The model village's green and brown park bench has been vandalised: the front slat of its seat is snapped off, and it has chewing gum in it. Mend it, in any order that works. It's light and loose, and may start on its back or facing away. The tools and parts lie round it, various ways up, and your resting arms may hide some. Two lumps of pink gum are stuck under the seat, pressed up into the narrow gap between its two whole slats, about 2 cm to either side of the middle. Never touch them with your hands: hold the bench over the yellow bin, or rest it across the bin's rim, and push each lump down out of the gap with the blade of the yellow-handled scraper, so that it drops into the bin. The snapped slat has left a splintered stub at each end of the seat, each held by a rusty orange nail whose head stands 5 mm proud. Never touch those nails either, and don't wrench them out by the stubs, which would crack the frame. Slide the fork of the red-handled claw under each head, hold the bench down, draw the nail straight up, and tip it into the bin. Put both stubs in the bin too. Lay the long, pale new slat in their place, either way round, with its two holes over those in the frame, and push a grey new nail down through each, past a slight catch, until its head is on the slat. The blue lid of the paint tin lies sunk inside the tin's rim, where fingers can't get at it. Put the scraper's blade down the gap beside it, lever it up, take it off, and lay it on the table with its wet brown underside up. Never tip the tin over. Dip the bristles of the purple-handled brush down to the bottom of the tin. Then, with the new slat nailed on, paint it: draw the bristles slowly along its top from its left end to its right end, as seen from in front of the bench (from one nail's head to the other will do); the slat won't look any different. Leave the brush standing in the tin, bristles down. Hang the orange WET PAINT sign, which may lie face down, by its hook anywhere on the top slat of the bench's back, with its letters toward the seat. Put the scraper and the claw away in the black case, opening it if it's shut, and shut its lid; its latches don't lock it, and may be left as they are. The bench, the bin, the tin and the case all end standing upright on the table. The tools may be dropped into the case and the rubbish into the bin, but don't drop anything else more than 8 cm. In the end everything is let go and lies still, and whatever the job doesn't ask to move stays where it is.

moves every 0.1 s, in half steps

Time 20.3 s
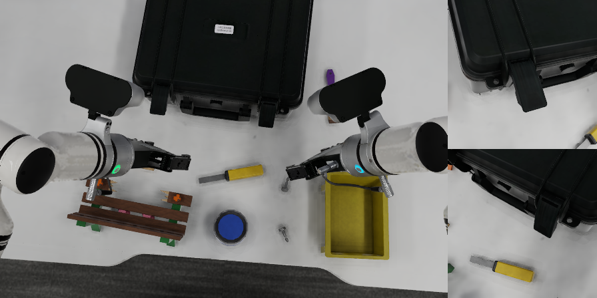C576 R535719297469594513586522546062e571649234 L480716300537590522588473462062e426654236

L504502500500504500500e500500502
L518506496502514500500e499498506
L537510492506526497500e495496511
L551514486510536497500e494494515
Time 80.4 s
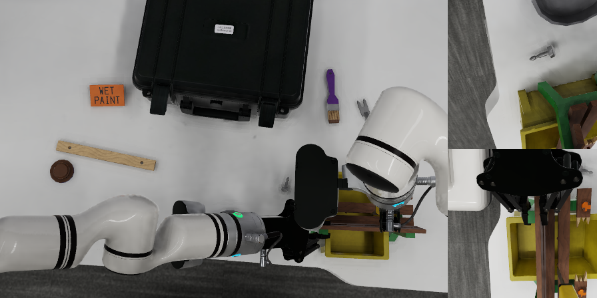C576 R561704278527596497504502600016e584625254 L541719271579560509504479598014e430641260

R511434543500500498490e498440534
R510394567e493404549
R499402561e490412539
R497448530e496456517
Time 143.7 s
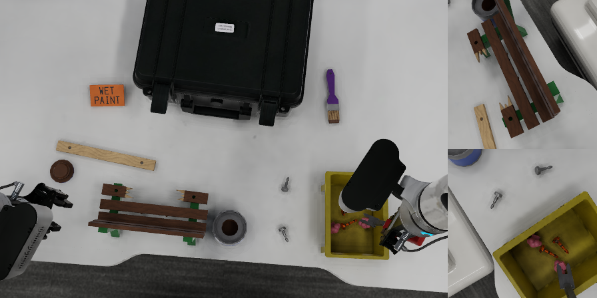C576 R565717271502600498556500583018e601628236 L437719279527596513447525419035e403646218

L426452591549564565500e453462533
L448430596551564559500e457460531
L476418591550558549500e463462528
L500418576542552538500e468466524
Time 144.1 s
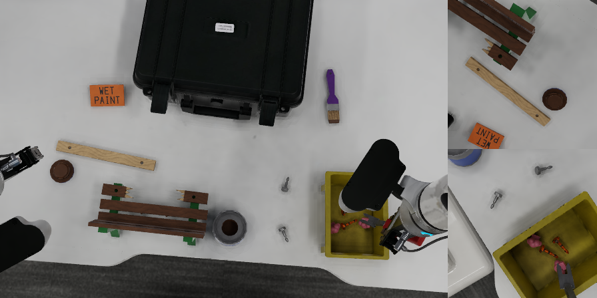C576 R565717271502600498556500583018e601628236 L428708295501593537413520454035e395639223

L512434555531540527500e478472521
L512458533520524516500e487482513
L508482513509510507500e494492505
L502494504
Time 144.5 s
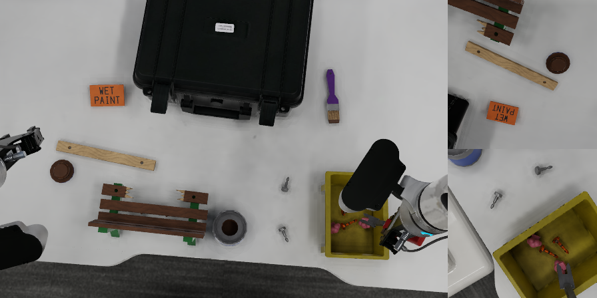C576 R565717271502600498556500583018e601628236 L429698303498586551404513474035e392635226

hold
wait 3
L507504505e504504504
L524516519504504502500e518516514
L552530534509510505500e535530526
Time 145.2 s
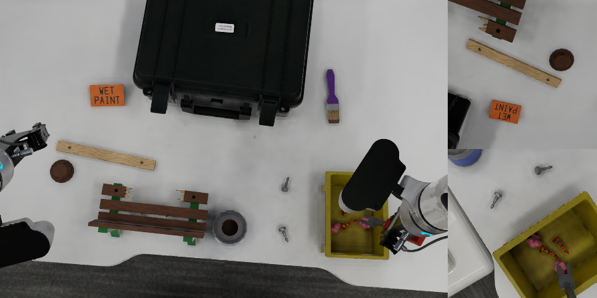C576 R565717271502600498556500583018e601628236 L432700305497585553404512476035e395637229

L585536545513516507500e553540540
L614534552519522510500e566542547
L636524549523530511500e576540550
L652510541526536513500e577534544
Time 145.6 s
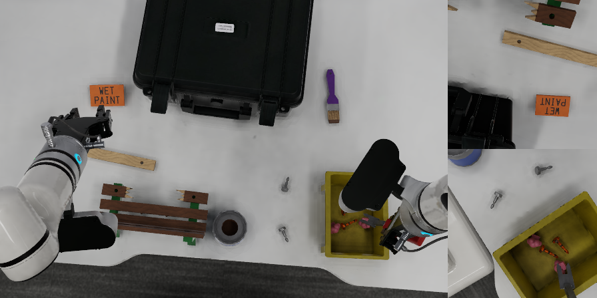C576 R565717271502600498556500583018e601628236 L455706315501576564400506494035e407645237

L648496532527536511500e573526538
L631488518523532508500e559518528
L583490507515522504500e538510514
L536494502506508501500e515504504
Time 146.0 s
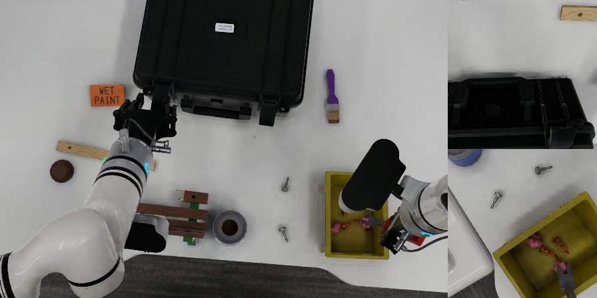C576 R565717271502600498556500583018e601628236 L476705318510567573401501513035e417648242

L506500501
hold
hold
hold
hold
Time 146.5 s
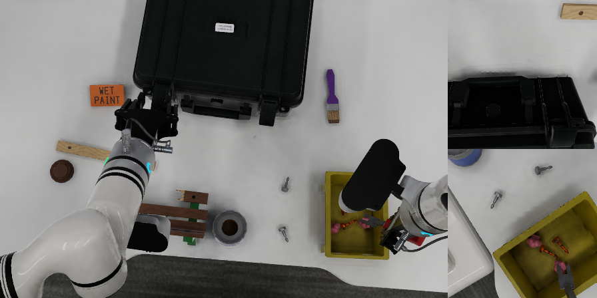C576 R565717271502600498556500583018e601628236 L476705319510567574401500513035e418649242

L504500500500502500514
L502500500500502500514
L500500500500500500509
hold
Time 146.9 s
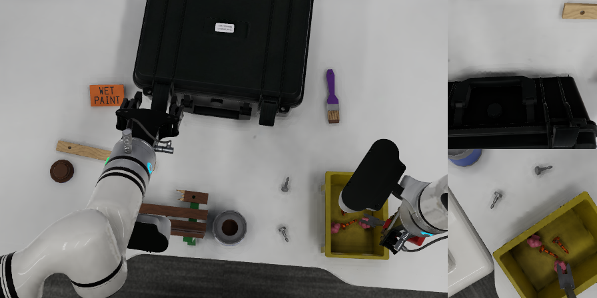C576 R565717271502600498556500583018e601628236 L477705319510567574401500513049e418649243

hold
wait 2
L503506506e502500500
L504522518e509502505
L508540533e515502508
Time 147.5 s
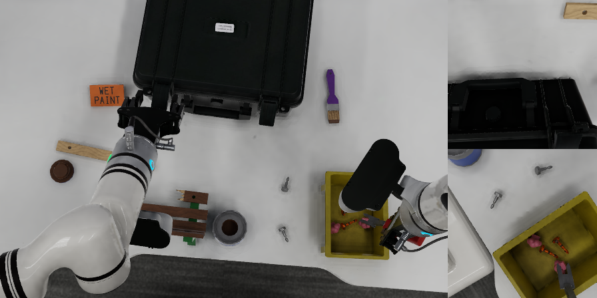C576 R565717271502600498556500583018e601628236 L477708321510567573401500513049e419649243

L506550540e517502512
L506546536e517500510
L505530524e511500507
L503512510e504500504
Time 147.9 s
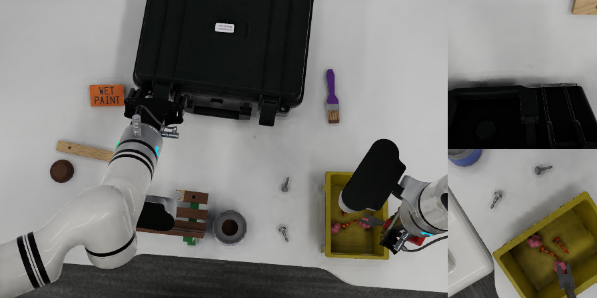C576 R565717271502600498556500583018e601628236 L477716327510567573401500513049e422649245

L502502502
L502498502
hold
hold
L502498502502502500460
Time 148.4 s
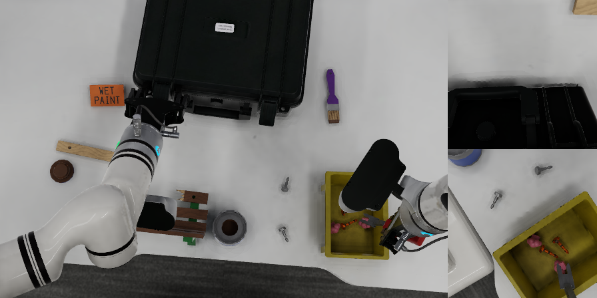C576 R565717271502600498556500583018e601628236 L478716327510567573401500513049e422649245

L502498502502502500460
L496500500500500500463
L498500500500500500468
L500500500500500500468
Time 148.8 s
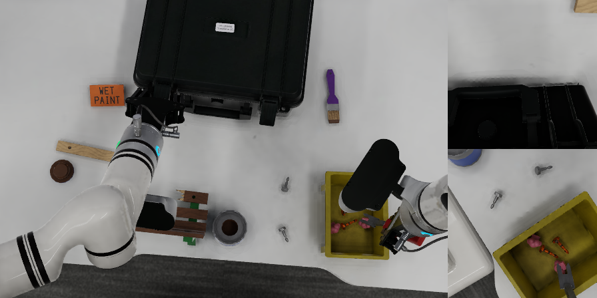C576 R565717271502600498556500583018e601628236 L478716327510567574401500514032e422649245

L500500500500500500468
L500488500494500501490
L500478502488500501490
L500472504486500502490
L500482504490498501490
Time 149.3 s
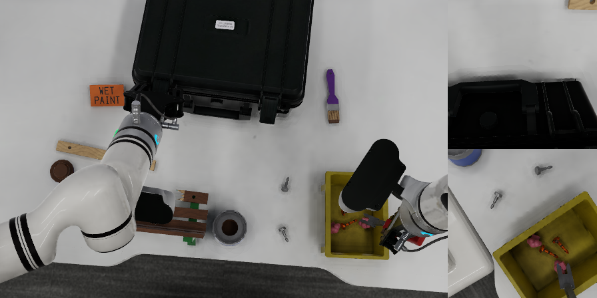C576 R565717271502600498556500583018e601628236 L478712327510572569401500514032e422646250

L500480504490498501490
L501474506488500501490
L501470508486500502490
L501470508486500502490
